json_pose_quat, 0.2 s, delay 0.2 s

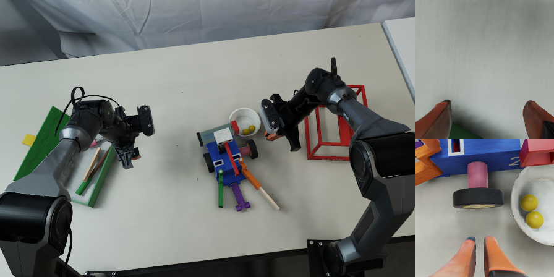R 326 -186 80, -11 43 -90, 99 11 -7, 0. L 348 185 82, 6 -13 -99, -99 -11 -5, 56. Camera 9 -5 867, 39 -1 -92, -12 -99 -4
{"right": {"position": [0.326, -0.186, 0.080], "rotation": [0.190, -0.654, -0.722, -0.124], "gripper": 0.000}, "left": {"position": [0.348, 0.185, 0.082], "rotation": [0.027, 0.743, -0.666, 0.066], "gripper": 0.056}}

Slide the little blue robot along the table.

{"left": {"position": [0.332, 0.065, 0.098], "rotation": [0.150, 0.742, -0.624, 0.196]}}
